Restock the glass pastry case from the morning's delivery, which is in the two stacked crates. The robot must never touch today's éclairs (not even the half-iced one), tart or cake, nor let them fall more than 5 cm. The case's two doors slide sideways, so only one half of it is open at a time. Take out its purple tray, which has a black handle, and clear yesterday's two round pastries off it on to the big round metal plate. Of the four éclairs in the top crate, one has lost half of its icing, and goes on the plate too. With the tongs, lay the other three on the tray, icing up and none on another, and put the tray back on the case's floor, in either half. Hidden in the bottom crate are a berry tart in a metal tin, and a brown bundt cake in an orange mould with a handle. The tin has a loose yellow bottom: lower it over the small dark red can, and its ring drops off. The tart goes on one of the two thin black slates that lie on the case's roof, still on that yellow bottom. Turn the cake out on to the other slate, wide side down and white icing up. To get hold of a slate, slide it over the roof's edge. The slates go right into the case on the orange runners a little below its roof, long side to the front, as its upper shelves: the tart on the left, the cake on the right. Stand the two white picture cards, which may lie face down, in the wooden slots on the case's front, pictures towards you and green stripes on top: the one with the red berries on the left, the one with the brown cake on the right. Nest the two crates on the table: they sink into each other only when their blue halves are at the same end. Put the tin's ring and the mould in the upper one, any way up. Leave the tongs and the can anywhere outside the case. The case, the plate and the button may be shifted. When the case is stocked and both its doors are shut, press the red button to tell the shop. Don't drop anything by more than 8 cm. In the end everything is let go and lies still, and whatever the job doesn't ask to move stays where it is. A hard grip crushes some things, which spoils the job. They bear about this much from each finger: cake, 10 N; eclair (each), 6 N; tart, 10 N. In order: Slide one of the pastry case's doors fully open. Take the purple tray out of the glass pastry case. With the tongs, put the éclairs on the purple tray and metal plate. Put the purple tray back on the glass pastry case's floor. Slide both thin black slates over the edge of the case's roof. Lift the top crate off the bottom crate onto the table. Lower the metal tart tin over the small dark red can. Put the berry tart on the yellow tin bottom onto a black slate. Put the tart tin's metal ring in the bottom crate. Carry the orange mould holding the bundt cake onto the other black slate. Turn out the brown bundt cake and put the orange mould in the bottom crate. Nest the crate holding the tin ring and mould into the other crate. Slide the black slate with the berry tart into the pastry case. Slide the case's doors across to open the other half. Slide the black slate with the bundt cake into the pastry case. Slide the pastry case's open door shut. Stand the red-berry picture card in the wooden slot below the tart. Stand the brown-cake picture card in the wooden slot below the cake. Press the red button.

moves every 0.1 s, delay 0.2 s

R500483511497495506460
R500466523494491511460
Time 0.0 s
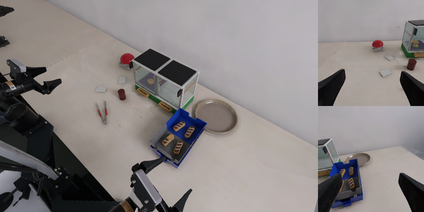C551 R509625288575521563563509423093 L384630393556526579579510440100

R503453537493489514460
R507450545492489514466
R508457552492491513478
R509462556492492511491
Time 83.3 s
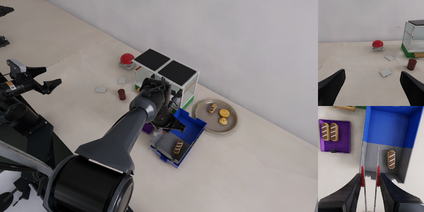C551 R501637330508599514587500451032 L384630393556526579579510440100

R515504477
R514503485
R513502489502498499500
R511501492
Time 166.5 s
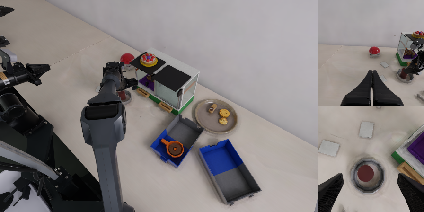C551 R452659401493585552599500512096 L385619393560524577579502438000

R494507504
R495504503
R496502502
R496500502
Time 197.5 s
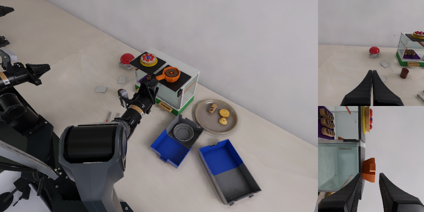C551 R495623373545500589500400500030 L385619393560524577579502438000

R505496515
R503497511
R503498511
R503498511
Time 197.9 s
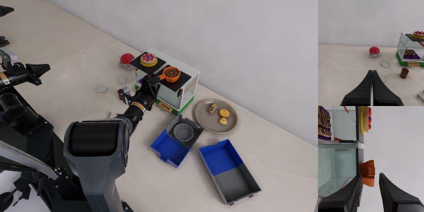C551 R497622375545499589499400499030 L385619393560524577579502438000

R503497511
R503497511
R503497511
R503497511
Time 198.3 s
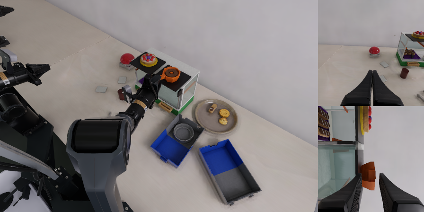C551 R498622378545499589500400499030 L385619393560524577579502438000

R502498509
R501498506
R501498505
R500497504
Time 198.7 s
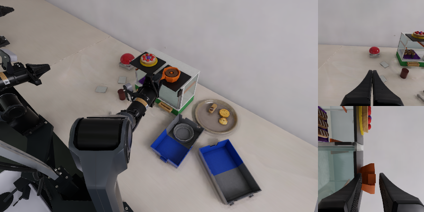C551 R499622379545499589500400499030 L385619393560524577579502438000

R500497504
R500497504
R500498503
R500498502
hold
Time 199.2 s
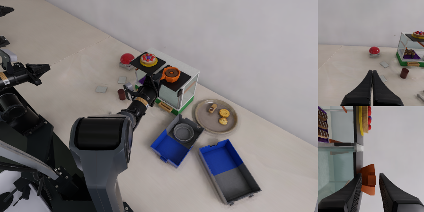C551 R499622380544500590500400500030 L385619393560524577579502438000

hold
R500499500500500500470
R500500500500500500470
R500499500500500500484
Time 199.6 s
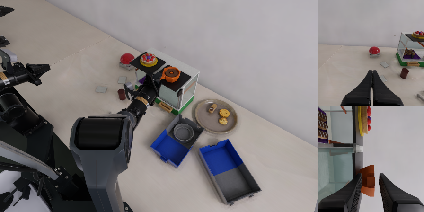C551 R499622381544500590500400500017 L385619393560524577579502438000

R500500499500500500489
R500500500500500500489
R500500500500500500489
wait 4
R500493500502500505490
R499487500505499510490
R497484502508499516490
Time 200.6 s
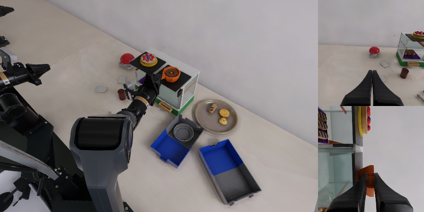C551 R498622381544500590502400499012 L385619393560524577579502438000

R496483504511500520490
R495482505512500522490
R494482505513500523490
R492482506513499524490
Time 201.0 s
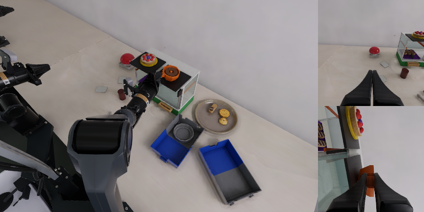C551 R498619382544501590520402491012 L385619393560524577579502438000

R492482506513499524490
R494485505513500523490
R495486504513500523490
R496488503513500523490
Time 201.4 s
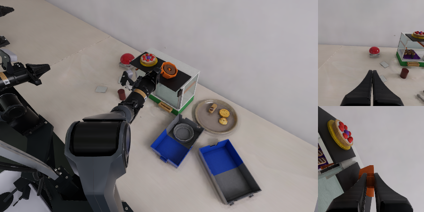C551 R496615384544501590544412480012 L385619393560524577579502438000

R497489503513499523490
R497490503513499524490
R497490504513499524490
R497491503512499524490
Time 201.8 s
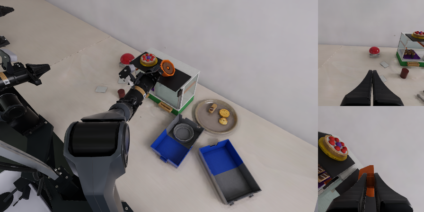C551 R496613386544501590566432468012 L385619393560524577579502438000

R498492503512499523490
R500493501512499523490
R502493500512499523490
R504494499512499523490
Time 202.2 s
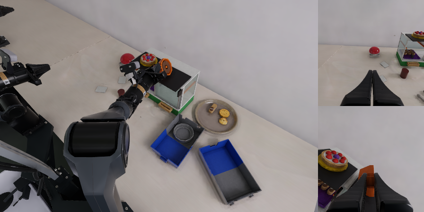C551 R495612386544501590579452462012 L385619393560524577579502438000

R504494499512499523490
R505494499512499523490
R504495499512499523490
R505497499512498522490
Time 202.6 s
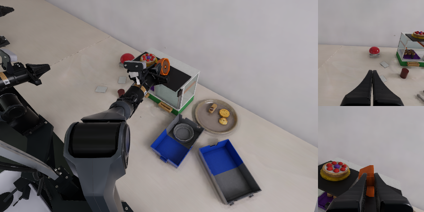C551 R497611386544501590588479457012 L385619393560524577579502438000

R506498498512498522490
R509499496511498522490
R511499494511499521490
R512500492511499521490
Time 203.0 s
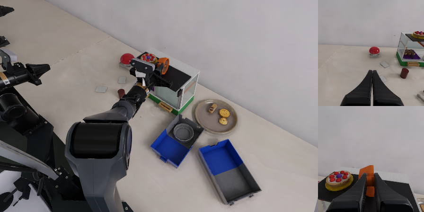C551 R500610386544500590589512457012 L385619393560524577579502438000

R511501492511499521490
R511502492511498522490
R510503492511498522490
R510504492511498521490
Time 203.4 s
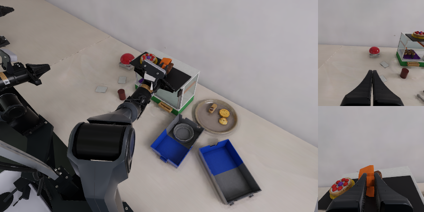C551 R504610384543500590583539460012 L385619393560524577579502438000

R510506492511499521490
R510506492511499521490
R510505492511499521490
R509504493511499520490
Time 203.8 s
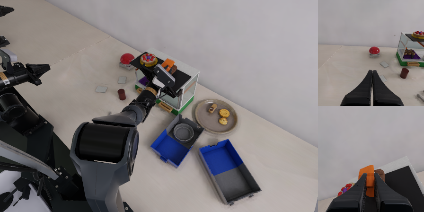C551 R507612382543501590571561465012 L385619393560524577579502438000

R509503494511499519490
R507501494510500517490
R506501495510500515490
R505501495508500513490
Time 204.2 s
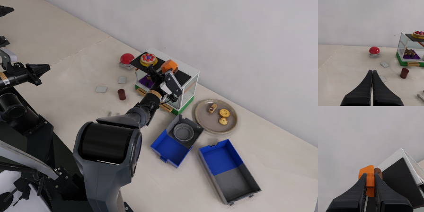C551 R511614380543502590552582474012 L385619393560524577579502438000

R505500496508500511490
R504501496506500509490
R504500497506500507490
R502500497504500503490
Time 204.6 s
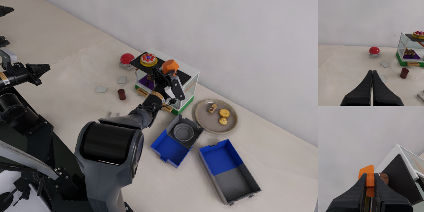C551 R512614380543501590540589480012 L385619393560524577579502438000

R501499498
R501499498
R501499498
R500500498
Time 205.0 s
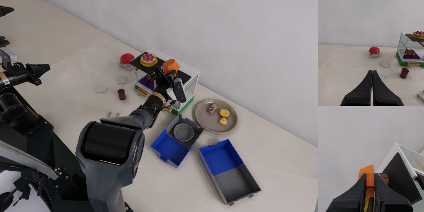C551 R512614380543501590536592482012 L385619393560524577579502438000

R500500499
R500494499
R500489499
R500485499
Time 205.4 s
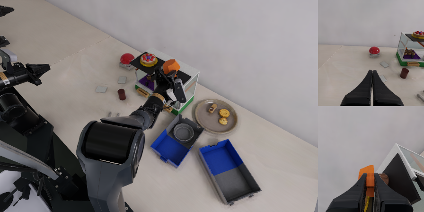C551 R513614379543500590537591483012 L385619393560524577579502438000

R500482500
R500480500
R501478500
R501482500
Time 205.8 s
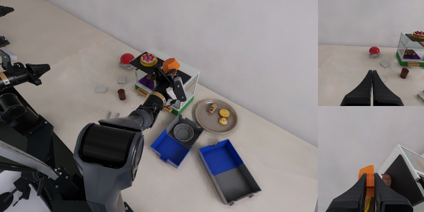C551 R512611379542500591538591482012 L385619393560524577579502438000

R501488500
R501492500
R501493501
R501493501
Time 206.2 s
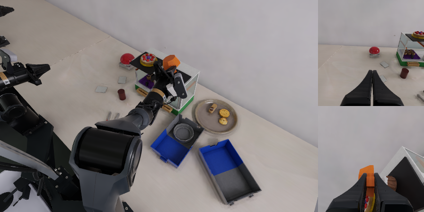C551 R512609379542500591538591482012 L385619393560524577579502438000

R501493501
R501494500
R500495500
R500498500
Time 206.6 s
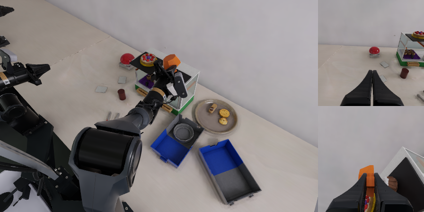C551 R512608379543500590538591482012 L385619393560524577579502438000

hold
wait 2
R498500485498497503490
R497500470496495505490
R496502462495494506490
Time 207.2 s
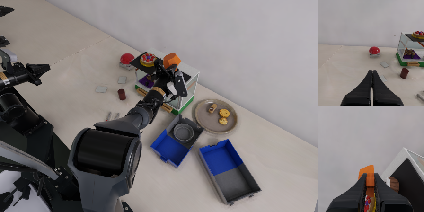C551 R513606378543500590537591483012 L385619393560524577579502438000

R494509459494494506490
R493514458493494506490
R492516459492495506490
R493523461491496507490
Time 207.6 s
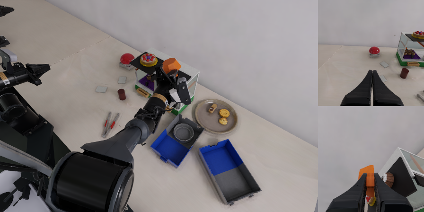C551 R512606363537507593532593480012 L385619393560524577579502438000

R494529463489497507490
R495533465489498507490
R497539470487498508490
R499544475486499509490
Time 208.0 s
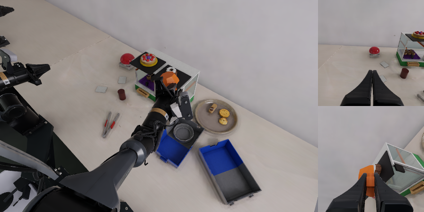C551 R510611352534517593528592473012 L385619393560524577579502438000

R500545479486499509490
R501547479486500509490
R502547477485501509490
R502546478486502509490
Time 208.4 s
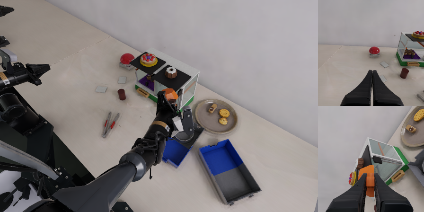C551 R511624344532533589519589460012 L385619393560524577579502438000

R501547476485502510490
R501548474485503510490
R501547474485503510490
R501547471484504510490
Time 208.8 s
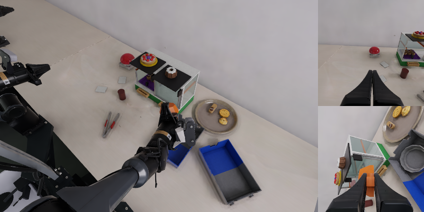C551 R512633338531545584512585449012 L385619393560524577579502438000

R500546470485504510490
R499540474487504508490
R498539481490503506490
R498536487493502505490
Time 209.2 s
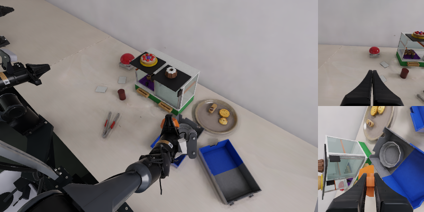C551 R513644331530558576504578438012 L385619393560524577579502438000

R499533490495501504490
R498527493498501503490
R497522496
R497519497
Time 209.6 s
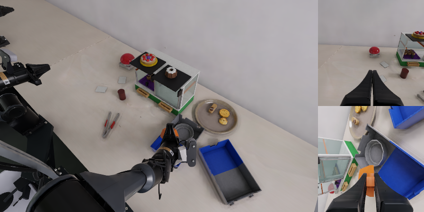C551 R513653328529564571501575433012 L385619393560524577579502438000

R498516497
R497516496
R497516496
R497516496
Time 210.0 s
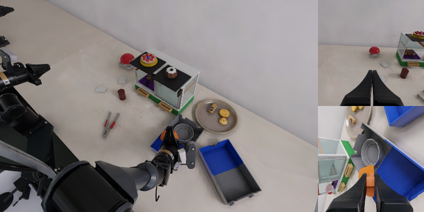C551 R514656328529563572501575434012 L385619393560524577579502438000

R497515496
R497512496
R497509495
R496508495
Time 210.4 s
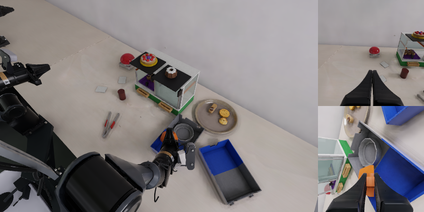C551 R514659328529563572501575434012 L385619393560524577579502438000

R496508495
R496507496
R496507496
R497506496
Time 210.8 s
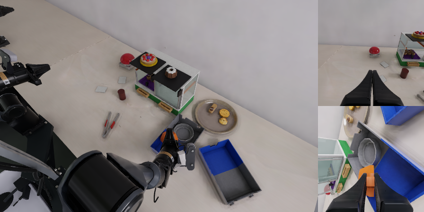C551 R513660328529563572500575434012 L385619393560524577579502438000

R498504498
R499502499
hold
hold
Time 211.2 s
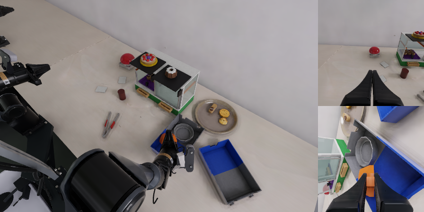C551 R513661327529564571499574433012 L385619393560524577579502438000

hold
R500500500499500500514
R500500500499500500513
R500500500500500500511
hold
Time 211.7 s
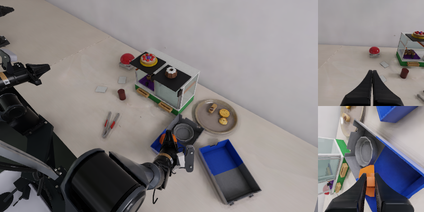C551 R513661327529564571499574433023 L385619393560524577579502438000

hold
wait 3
R497495494
R495490488
R494487483496499498500
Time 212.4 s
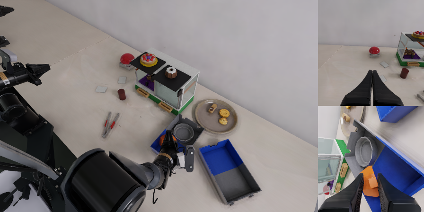C551 R513660326529564572499575434024 L385619393560524577579502438000

R494487481491497496500
R496494488486495494500
R499500495482493492500
R500501504480491491500
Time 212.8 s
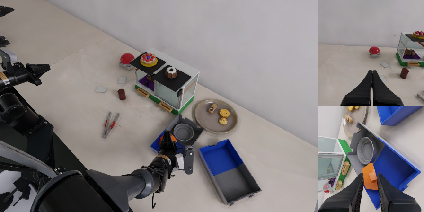C551 R511656322530567568503570429024 L385619393560524577579502438000

R499500506480489491500
R503500506480489492500
R507501505480490493500
R515502503478489494500
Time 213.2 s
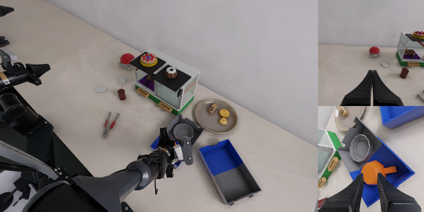C551 R511657323530577556517553417024 L385619393560524577579502438000

R519503502478489496500
R522505501478488498500
R525505500478487499500
R525505499479486501500
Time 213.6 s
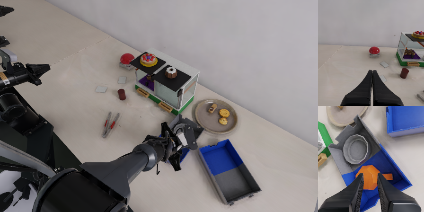C551 R516657325528587541530533410024 L385619393559524577579502438000

R524505498480485503500
R520505498482484505500
R517504499483484507500
R515503500486483508500
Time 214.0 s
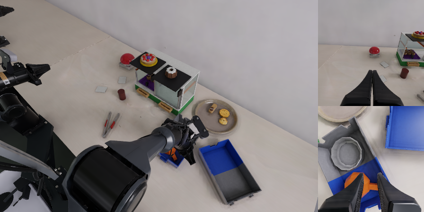C551 R524659326521594525544514411024 L385619393559524577579502438000

R512502500488482509500
R508501499492487507500
R506501499494487508500
R506500500494487509500
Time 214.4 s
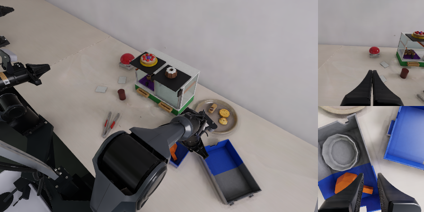C551 R528660326509598515559507420024 L385619393559524577579502438000

R504500500496489507500
R503499500497489507500
R503499500497489508500
R504498501498488508500
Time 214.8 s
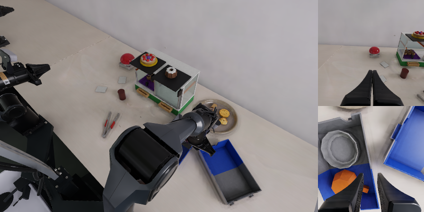C551 R530660327499599512569509428024 L385619393559524577579502438000

R503498501498489508500
R502498500498490507500
R501498500499491506500
R500498499499494504500
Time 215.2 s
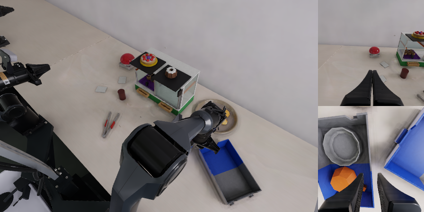C551 R532660328490599510576514436024 L385619393559524577579502438000

R500498499500497503500
hold
hold
hold
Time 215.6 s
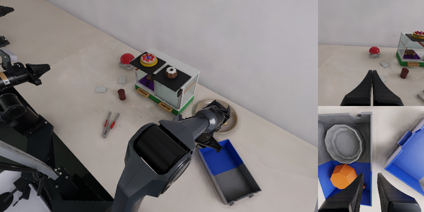C551 R532660328488599510578516439024 L385619393559524577579502438000

hold
hold
hold
hold
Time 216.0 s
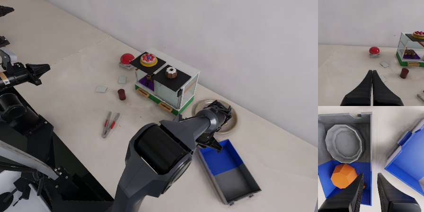C551 R532660328487599510578516439024 L385619393559524577579502438000

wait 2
R499509500
R498516500
R498519501
R498520501
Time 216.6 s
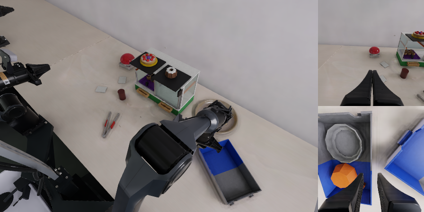C551 R531661327486599509578517439024 L385619393559524577579502438000

R498517501
R498515501
R498512501
R498511501
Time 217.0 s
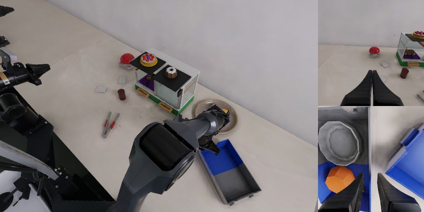C551 R531666327486599509577517439024 L385619393559524577579502438000

R497511501
R497512501
R497511501
R497508502
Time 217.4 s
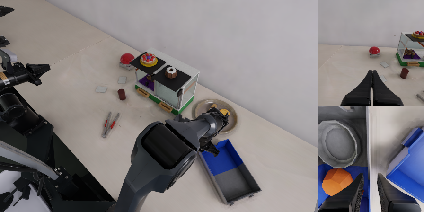C551 R531669327486599509577517439024 L385619393559524577579502438000

R497506502
R497504501
R497504501
R497504501
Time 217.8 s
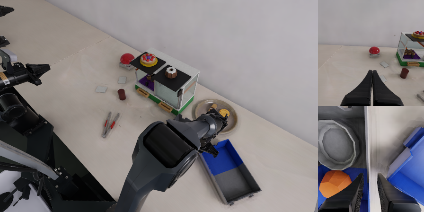C551 R531670328486599509577517439024 L385619393560524577579502438000

R497503501
R498503501
hold
hold
